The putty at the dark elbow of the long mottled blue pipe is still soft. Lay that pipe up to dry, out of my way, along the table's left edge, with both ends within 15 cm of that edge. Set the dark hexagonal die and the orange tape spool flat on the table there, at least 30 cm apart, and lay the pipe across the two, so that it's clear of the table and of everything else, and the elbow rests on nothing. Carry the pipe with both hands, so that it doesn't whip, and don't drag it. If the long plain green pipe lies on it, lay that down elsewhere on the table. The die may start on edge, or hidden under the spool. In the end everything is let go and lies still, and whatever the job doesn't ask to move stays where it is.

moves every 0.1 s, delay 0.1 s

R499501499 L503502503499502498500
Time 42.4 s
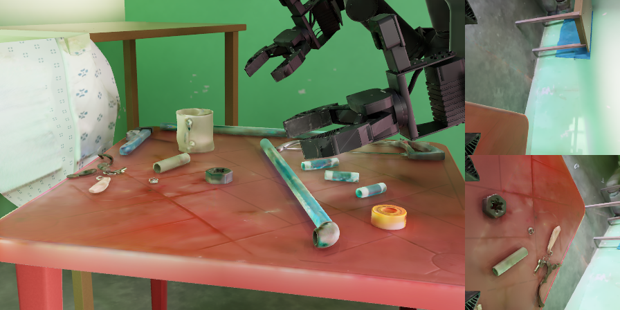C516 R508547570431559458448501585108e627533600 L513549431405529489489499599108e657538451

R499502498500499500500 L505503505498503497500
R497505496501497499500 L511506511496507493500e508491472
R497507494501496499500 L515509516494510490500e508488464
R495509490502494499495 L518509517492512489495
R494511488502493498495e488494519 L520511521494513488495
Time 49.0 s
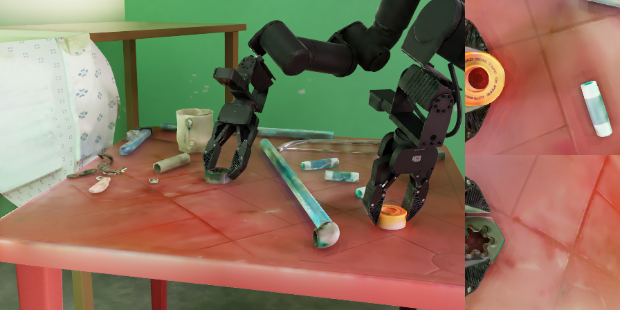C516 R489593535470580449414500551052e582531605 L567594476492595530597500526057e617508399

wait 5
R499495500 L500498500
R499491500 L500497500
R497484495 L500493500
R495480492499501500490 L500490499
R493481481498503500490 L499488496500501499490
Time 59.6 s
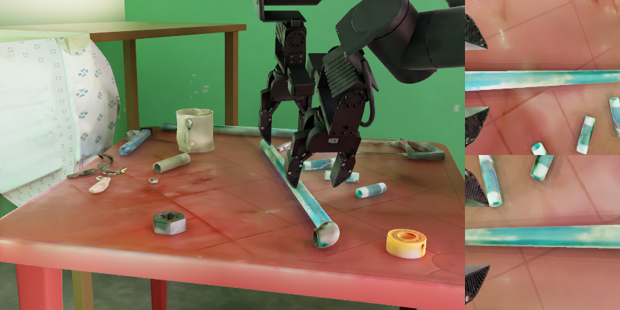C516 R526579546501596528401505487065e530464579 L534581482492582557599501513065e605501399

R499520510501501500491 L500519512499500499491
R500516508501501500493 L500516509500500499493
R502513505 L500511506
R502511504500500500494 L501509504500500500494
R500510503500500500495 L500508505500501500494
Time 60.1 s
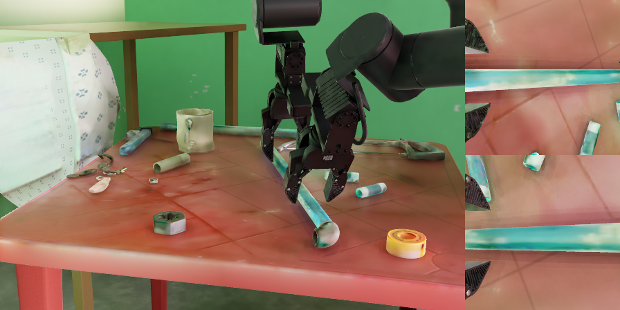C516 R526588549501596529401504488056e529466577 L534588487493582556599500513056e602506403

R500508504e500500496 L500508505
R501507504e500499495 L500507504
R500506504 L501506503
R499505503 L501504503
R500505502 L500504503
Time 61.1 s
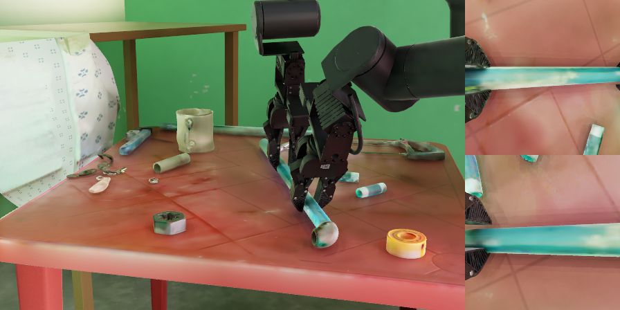C516 R526593550500596529401504488026e529468576 L533593490493582556599499513026e600509406

R501501501500500499485 L500500500500500500485
R501501501500500500485 L500501500500500500485
hold
hold
hold
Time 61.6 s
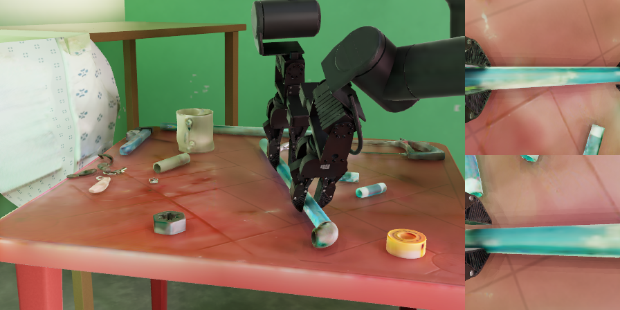C516 R526593550500596529401504487026e529468576 L533593490493582556599499513026e600509406

hold
R501496501 L500496500
R501492501 L500491500
R498482497500499500490 L501482497500499501490
R494475493500497501490 L500475493500497502490
R489475486500494502490 L502475488500494502490
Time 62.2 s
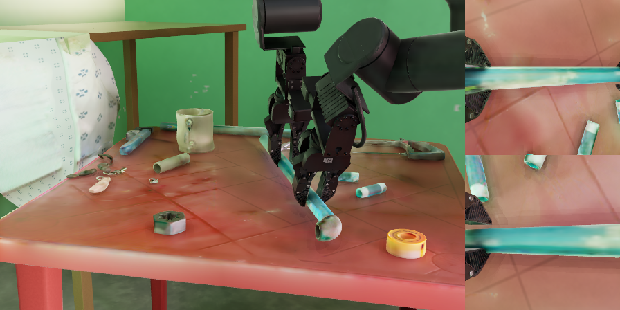C516 R526589550500596529401505486026e529465576 L535589490493582556599499514026e602507404

R486478480500491502490 L505478484499491502490
R483482475500488503490 L508483480499488503490
R482486472500487503490 L509486479499487503490
R484490471499487502490 L510490479499487503490
R483491470499487503490 L509491479499488503490
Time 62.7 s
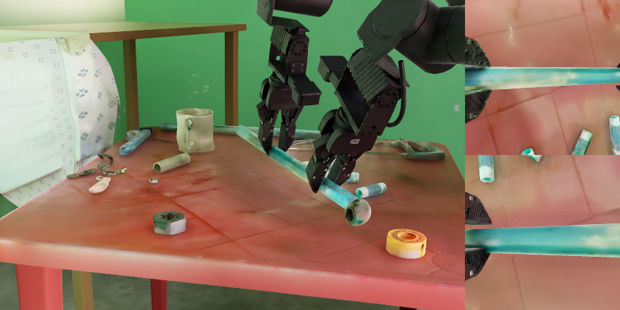C516 R519581539492596527405501468026e530458569 L538580481479583552594503533026e612502397

R484492470499487503490 L509492480499488503490
R483493469499487503490e501499485 L508493481499487503490
R484494469499487503490e501502488 L508494483499487502490
R486496469499487502490 L509495482498487502490
R486497469499487502490 L508496483498488503490
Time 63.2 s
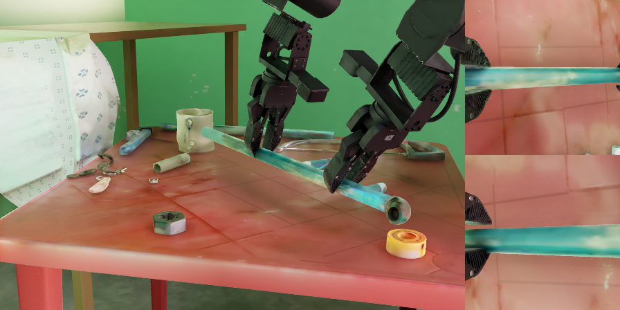C516 R510578523481596522416496446026e531455561 L543577472464582544584508554026e624498392

R485496469499488502490e501503489 L506496484498488503490
R485497469499488502490e500507492 L506497485498488502490
R487499468498488502490 L506498485498488502490
R488499468498488502490 L506499486498488502490e514498499
R487499468499488502490 L505499487498488502490e513499500
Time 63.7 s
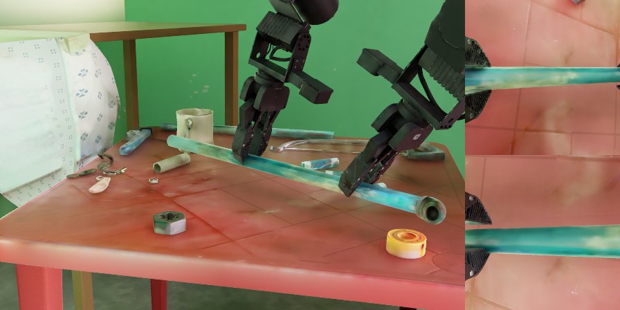C516 R503577507474595514431491429026e531456555 L547577464452582532569513571026e631494391

R487499468499488502490e499513495 L504499488498488502490
R487500468498488502490e498517500 L503499488498488502490
R491504468497489501490 L504501488498488502490
R489503468498489501490 L502502489498488502490
R489503468499488501490e500518494 L501502490498488501490
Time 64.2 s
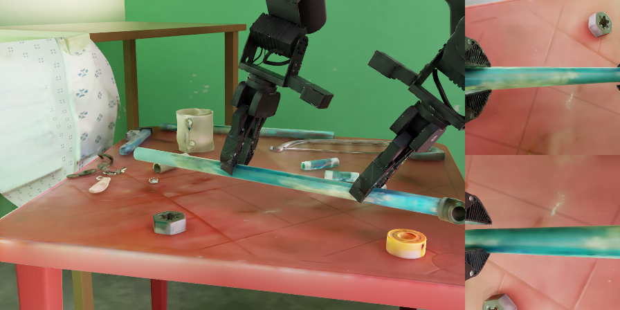C516 R497577490469595504449486415026e532461551 L549577458444581517551517584026e635495391

R489503468498488501490e500522498 L500503490498488501490
R492507468497490500490 L500505490498488501490
R491506469498490501490 L499505491498489502490
R494503481499494501490e501518498 L498503494498493501490
R496506485499495501490e501522501 L499504496499494501490
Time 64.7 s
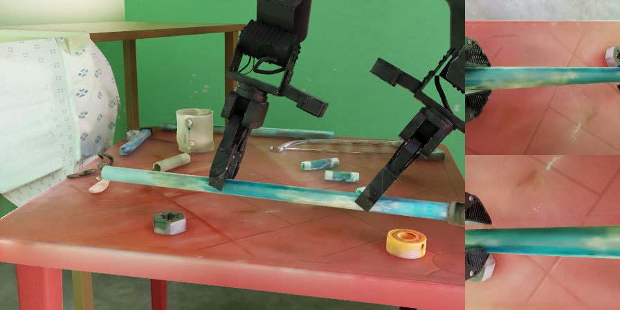C516 R492579474467594494468483407026e533469547 L550579454441581502532521592026e636499393

R497510483498495499490 L499506495499494501490
R496508483499495500490 L498507494499494501490
R496503488499497501490 L497503496499496501490
R497505492499497501490e502518502 L498504497499497501490
R498507493e502521504 L498506497
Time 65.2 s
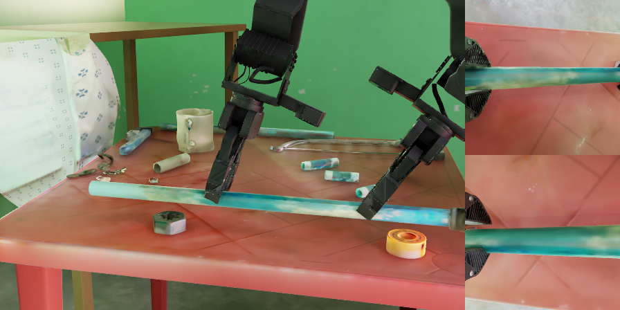C516 R490582467467594490476481405026e534476545 L550582452440580496524523594026e636502394

R500510495499499499490 L499507498499498500490
R499506495 L498505498
R498504495 L497504498
R499502495500499500490e502513501 L498503498500498501490
R499503497e502515504 L498503498
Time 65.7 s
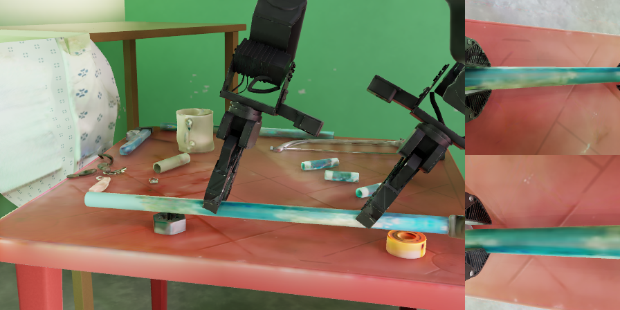C516 R490586465467594489479481404026e535482545 L550586452441580494521523595026e636505396

R501506498 L499505498
R500505499 L498504498
R499502499 L498501498
L498500499
L498499499
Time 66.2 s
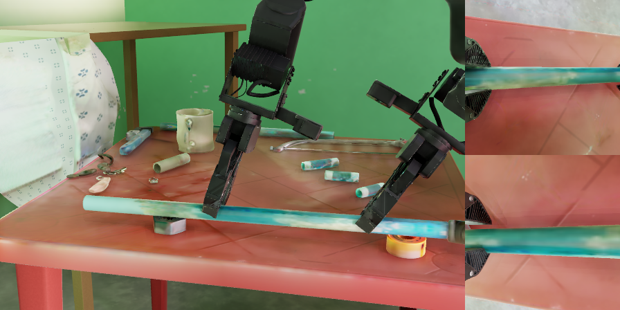C516 R490587464467594488479481404026e536486546 L550587452441580493521523595026e636506396

L499499499
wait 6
R500501500500500500527 L499500499499500500527
R500501500500500500527 L499500499499500500527
R500500499500500500522 L500500501500501500522
R499498499499500500508 L501501501500501499509
R500498499
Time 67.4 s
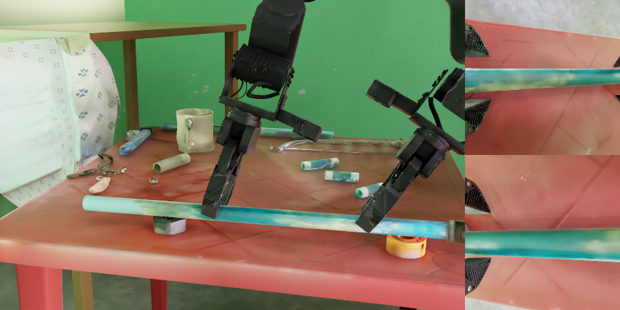C516 R490588464468594488479481404050e536486546 L549587451440580493520524595050e636506396

hold
hold
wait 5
R501493500 L502493501
R502487500 L504487501
R504472501 L508473501
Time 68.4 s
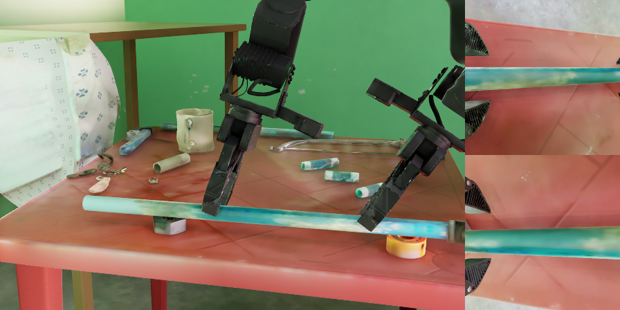C516 R490586464468594487479480404051e535485547 L550586451441580493521524595052e636504396

R506461503 L512462501
R506454502e492486520 L512456501
R506454502e494490520 L512456501
R506468500 L508467501
R504478499 L504478501
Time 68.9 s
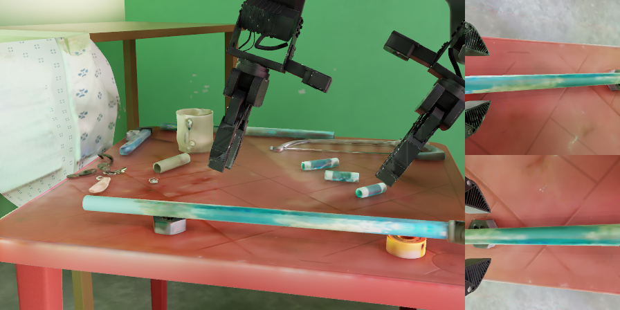C516 R493567466468594488479480404051e532478555 L556568452441581493521524595052e637494391

R502490501 L502490500
R501497500 L500496500
hold
hold
hold
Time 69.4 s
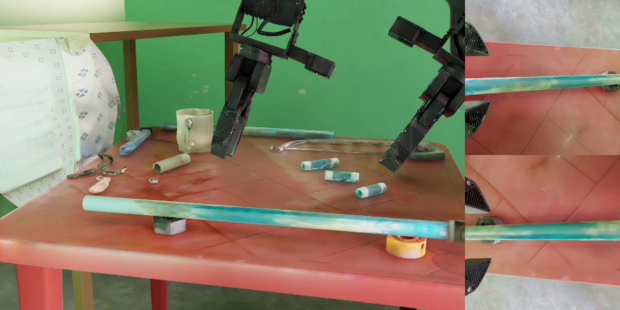C516 R494563465468594487479480404051e531476556 L557564452441580493521524595052e638491390

hold
hold
hold
hold
hold
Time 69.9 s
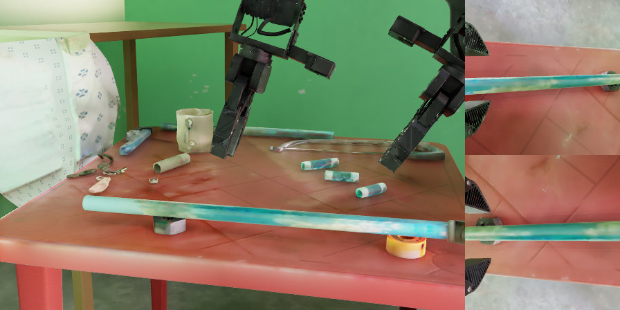C516 R494563466468594487479480404051e531476556 L557564452441580493521524595052e638491390

hold
hold
hold
hold
hold
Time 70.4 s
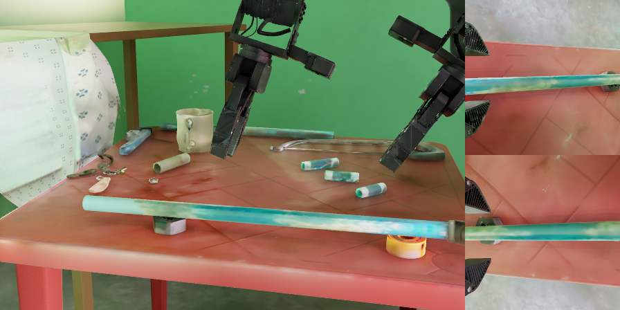C516 R494563466468594487479480404051e531476556 L557564452441580493521524595052e638491390

done
